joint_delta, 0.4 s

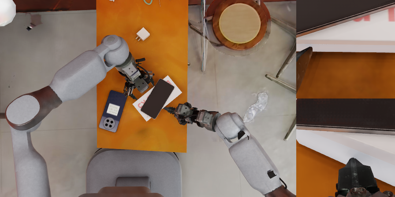R joints -66 18 9 110 37 -10 -42, 364 -161 30, 23 74 -63, 95 -31 -2, 0. L joints -20 -79 70 -60 -31 -12 78, 432 -79 33, -44 -35 -83, -62 78 0, 88. Camera 338 -90 1254, 6 0 -100, -1 -100 0

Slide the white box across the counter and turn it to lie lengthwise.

R655599447412443444429500 L489486520584456492490500
